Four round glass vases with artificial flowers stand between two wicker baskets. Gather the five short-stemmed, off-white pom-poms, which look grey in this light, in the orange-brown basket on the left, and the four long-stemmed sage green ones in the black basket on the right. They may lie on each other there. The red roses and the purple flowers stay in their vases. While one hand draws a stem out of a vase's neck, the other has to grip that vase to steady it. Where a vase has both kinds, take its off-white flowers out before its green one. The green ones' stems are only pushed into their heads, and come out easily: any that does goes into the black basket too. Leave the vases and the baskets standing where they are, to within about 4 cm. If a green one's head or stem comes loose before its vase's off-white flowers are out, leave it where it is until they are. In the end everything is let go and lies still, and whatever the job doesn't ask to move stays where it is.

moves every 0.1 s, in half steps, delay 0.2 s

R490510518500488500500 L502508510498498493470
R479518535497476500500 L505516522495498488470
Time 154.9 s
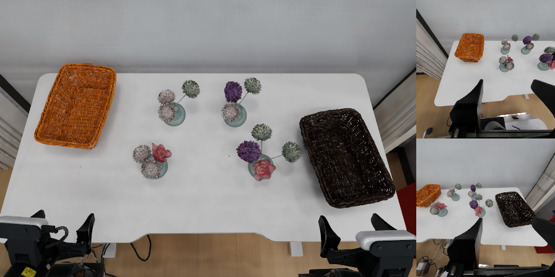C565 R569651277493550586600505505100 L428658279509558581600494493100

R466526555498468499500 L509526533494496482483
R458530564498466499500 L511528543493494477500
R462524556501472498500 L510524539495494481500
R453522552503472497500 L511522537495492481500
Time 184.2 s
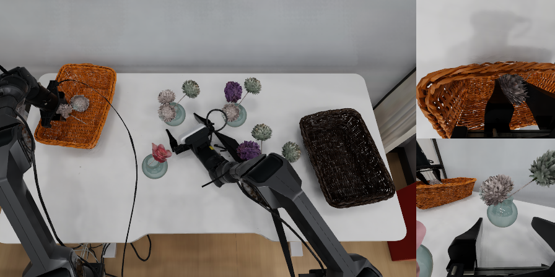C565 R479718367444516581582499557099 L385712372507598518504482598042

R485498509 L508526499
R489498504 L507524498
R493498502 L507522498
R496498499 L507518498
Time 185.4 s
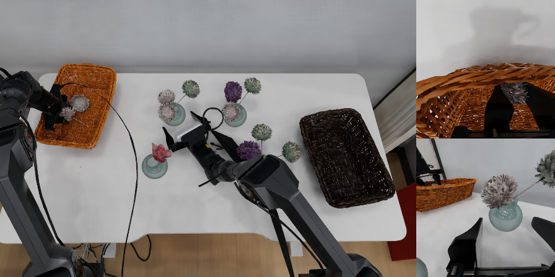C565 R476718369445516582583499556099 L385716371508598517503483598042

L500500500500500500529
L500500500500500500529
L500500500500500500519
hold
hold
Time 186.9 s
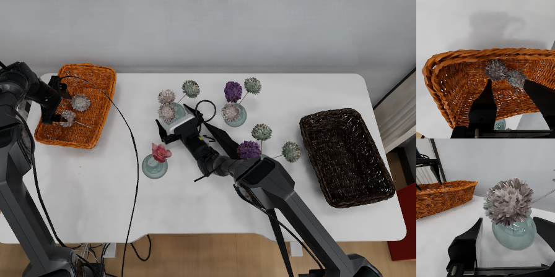C565 R470718375444513582582499557099 L390705372508598519508481598069

R505514509 L554470490499524507500
R509512505 L563470489499526507500
R510512503 L570466490500530510500
R510512503 L583466493502534510500
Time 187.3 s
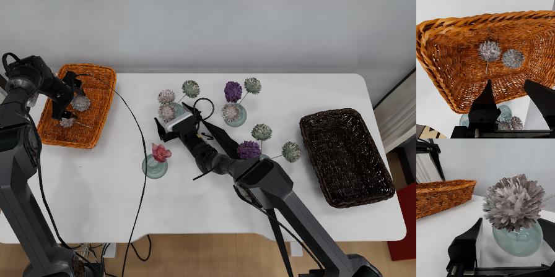C565 R469718377444514582582499557099 L400701372509598518520480596069

R510510503 L586468493502534510500
R507510504 L582470492502532510500
R506506502 L580474493505532509500
R503504500 L580476493505532509500
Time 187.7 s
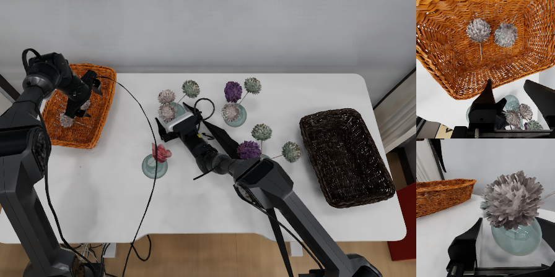C565 R470719378444514582583499556099 L415697371509598517539481590069

L578478494505532509500
L579478495508532509500
L582478495510532510500
L581480496510532510500
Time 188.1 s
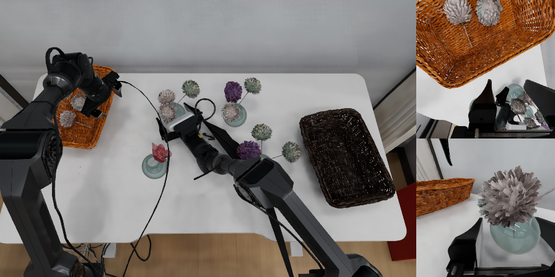C565 R470720378445515582583499556099 L430695369508598517555481581069

L581482496511532509500
L581484496509532508500
L578484496509530508500
L579488495511532509500
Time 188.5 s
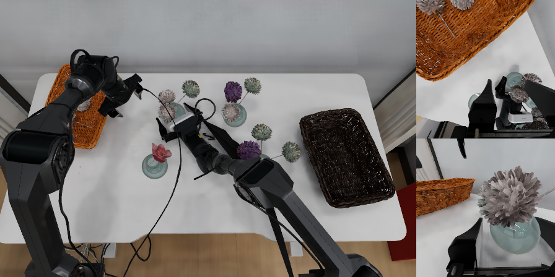C565 R470720378445515582583499556099 L444693368508598519569481570069

L582492497511532509500
L580494501512532507500
L566516505511526506500
L550532512509518505500
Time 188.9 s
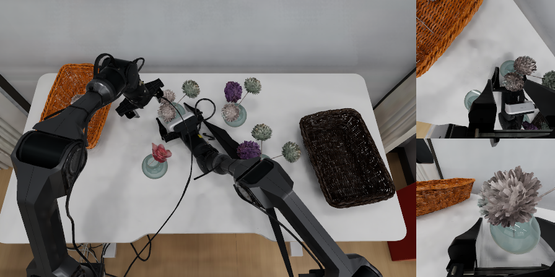C565 R470720378445515582583499556099 L458693366509597521581481556069

L536538516506514505500
L526532516506510505500
L516526515505508504500
L509520518506504502500
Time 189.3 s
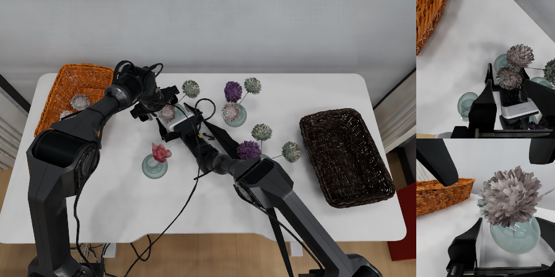C565 R470720378445515582583499556099 L466699366509597522586481547069

L505516517506502502500
L505514517
L504512514
L504510514
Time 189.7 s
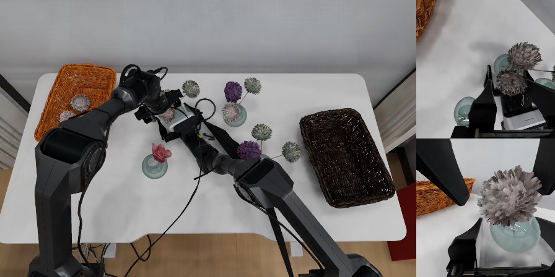C565 R470720378445515582583499556099 L467703367509597523587481545069

L504510514
L504508514
L504502511
L502498510
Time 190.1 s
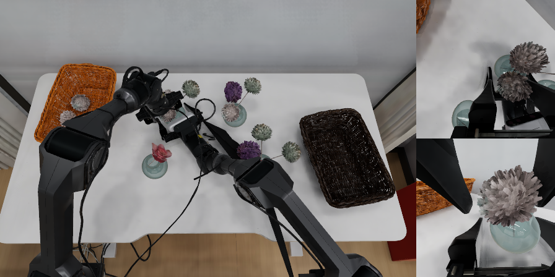C565 R470720378445515582583499556099 L468706368509597523587481545069

L502494510
L502494510
L504494508
L502494507
L502494507
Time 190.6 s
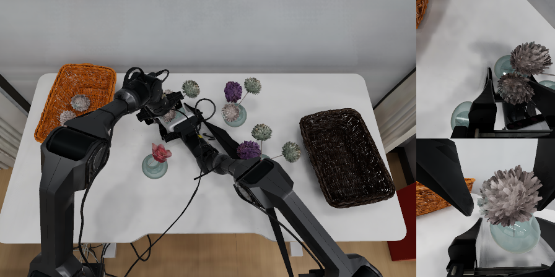C565 R470720378445515582583499556099 L468707368509597523587481545069

L502496504
hold
hold
hold
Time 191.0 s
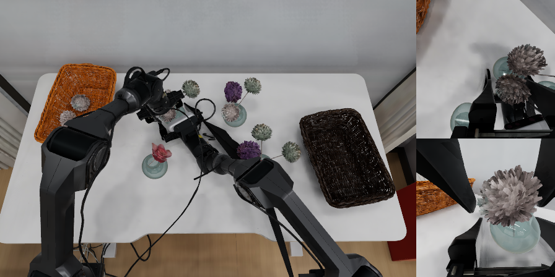C565 R470720378445515582583499556099 L468706369509597525588481544069

hold
R500498500500500500470 L500500500500500500460
R500498500500500500470 L500500500500502500460
R500500500500500500483 L500500500500502500473
R497498500500500500490 L500500500500500500488
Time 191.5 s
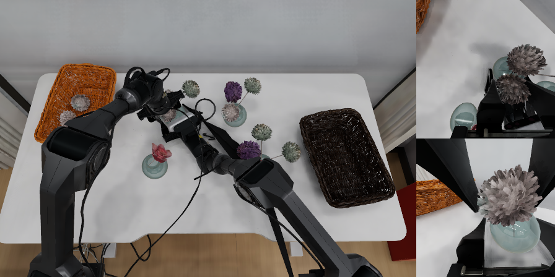C565 R471720378445515582583499556083 L468706369508597525588481544048

R497500500500500500490 L500500500498500499488
R498500499500500500490 L500500500498500499488
L491484485
L484468472
L479458462
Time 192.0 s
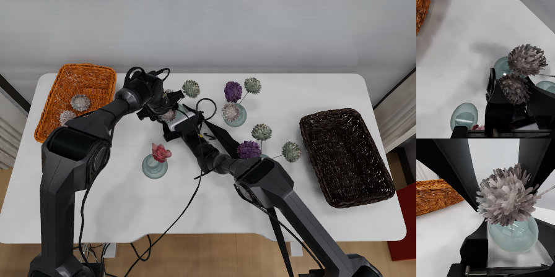C565 R471720378445515582583499555080 L468706369508597525588481544041

L479454462
L481460466
L484466472
L486472476
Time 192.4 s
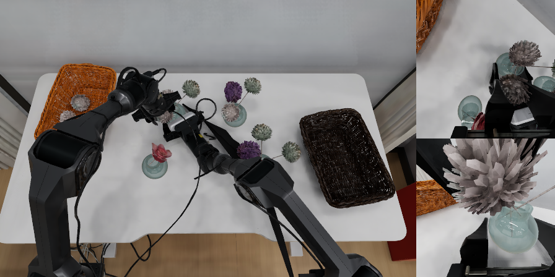C565 R471720378445515582583499555080 L466700364508596525588481543041

L486476479
L486480479
L486482479
L488482480
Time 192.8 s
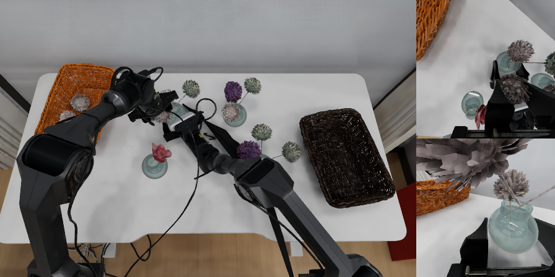C565 R471720378445515582583499555080 L465696362509596526588480543041

L488482480
L490486481
L490490484
L491496485
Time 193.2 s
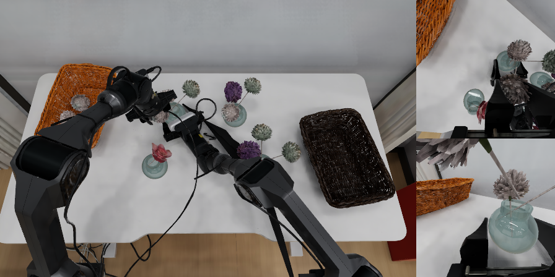C565 R471720378445515582583499555080 L464694361509596526588480543041

L493498486
L492498488
L493496489
L495496491
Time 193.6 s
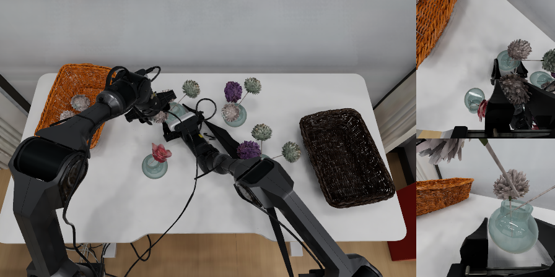C565 R471720378445515582583499555080 L464693360509596526588480543041

L497498495
L498500496
hold
hold
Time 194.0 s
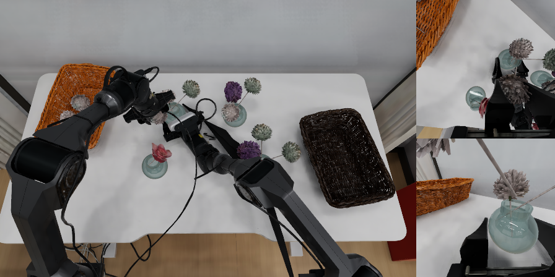C565 R471720378445515582583499555080 L463692359509596525588481544041

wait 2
L470494499503490500490
L440488497504480501490
L443488500507480501490
L436486515511476499490
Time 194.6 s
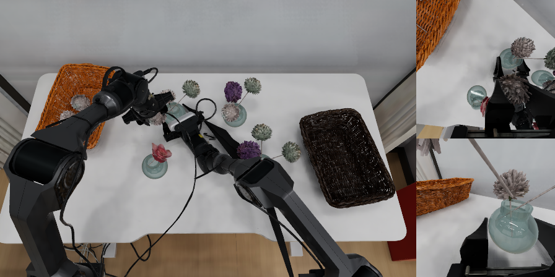C565 R471720378445515582583499555080 L461692358508597524587481545041

L430484526516476500490
L420482528516472500490
L415482534517470501490
L414484536518468500490
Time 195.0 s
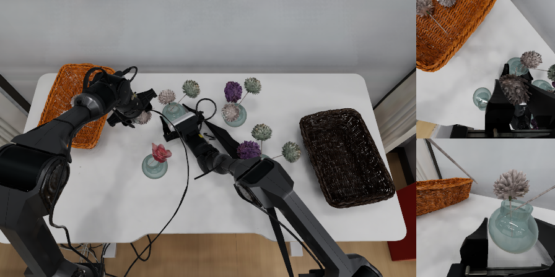C565 R471720378445515582583499555080 L452690358506596527581480555041

L417486538518470500490
L419490539518470500490
L419492542518470500490
L420492541518472500490
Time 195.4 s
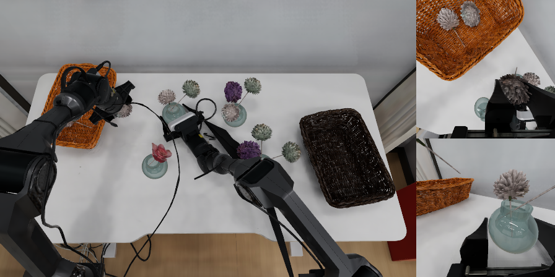C565 R471720378445515582583499555080 L436688363500594535569475568041

L422502542518472500490
L421514544517470498490
L421522544517470498490
L425538545515472497490
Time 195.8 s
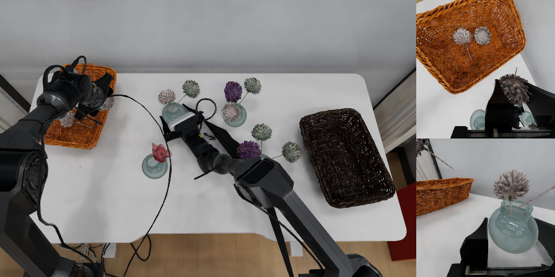C565 R471720378445515582583499555080 L423687368494590543556468576041

L431546547515474497490
L435552548514474496490
L454538537513482497490
L469546534510488498490
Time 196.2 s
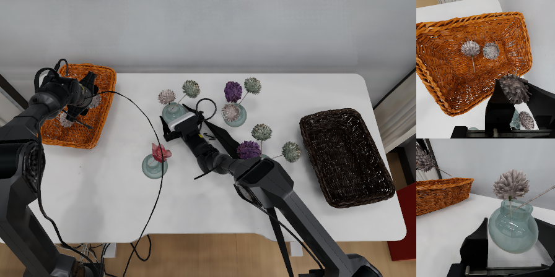C565 R471720378445515582583499555080 L412692372488588546543463582041

L478552534508492499490
L483558533508494499490
L486552530508494499490
L490536525508496499490
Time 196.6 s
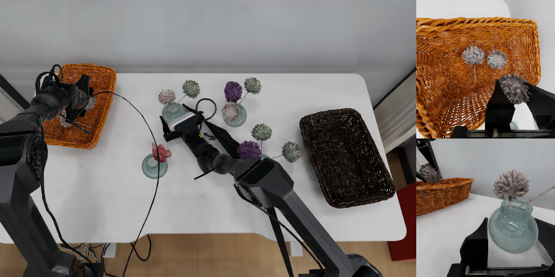C565 R471720378445515582583499555080 L405702376485587547533459585041

L494528523507498501490
L495524522
L498522522
L498522519
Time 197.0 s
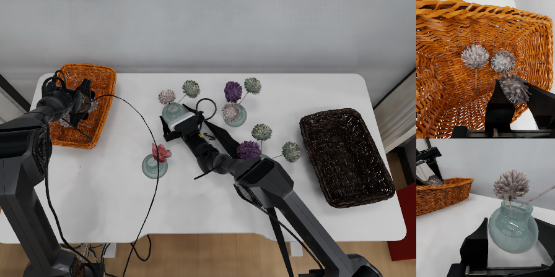C565 R471720378445515582583499555080 L403709378484586548531458585041

L499520517
L499520517
L499520517
L499516517
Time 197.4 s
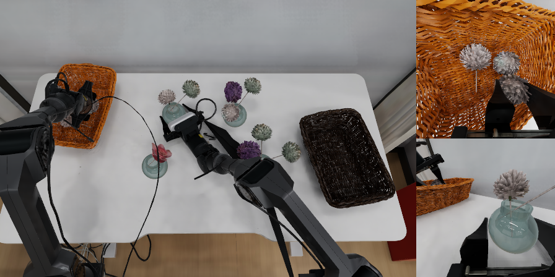C565 R471720378445515582583499555080 L403711379484586548530458585041

L500510516
L500506513
L500502513
L500502513
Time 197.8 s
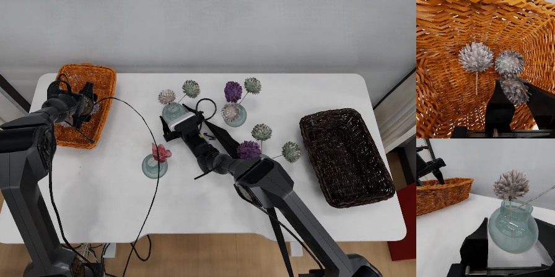C565 R471720378445515582583499555080 L403714379484586548530458585041

L500504513
L500502510
L501502506
hold
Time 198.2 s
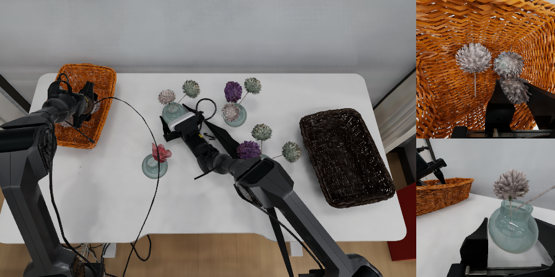C565 R471720378445515582583499555080 L403714380484585549531457585041

hold
hold
hold
L500500500498500499530
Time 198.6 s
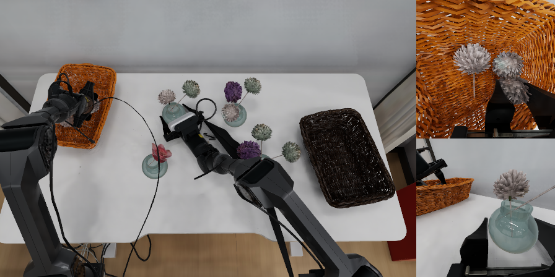C565 R471720378445515582583499555080 L403714381484585550531456584041

L500500500498500499530
L500500500500500500520
hold
L501502496
